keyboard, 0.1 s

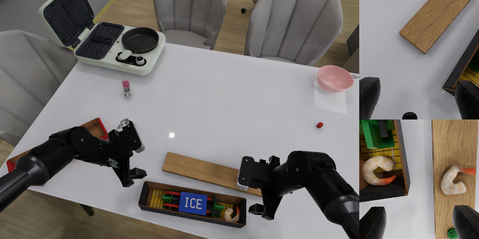R 203 605 161, -18 98 6, 30 0 95, 65. L -119 575 246, 47 86 19, 36 1 -93, 69. Camera 695, 0 83 55, 100 0 0

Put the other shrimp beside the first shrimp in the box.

R> d4 f5 w8 i1 e2 j5
